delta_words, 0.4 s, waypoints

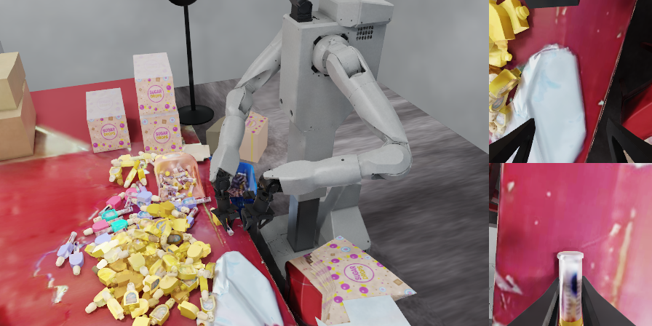R -70 1279 1380, 15 95 -28, -88 1 -47, 20. L 31 1146 1241, -29 95 -9, 84 30 44, 67. Base. Camera 1298, 0 56 83, 100 0 0

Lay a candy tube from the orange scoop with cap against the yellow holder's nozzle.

R left 6 up 1 tipleft 1 close 5 L right 0 open 1
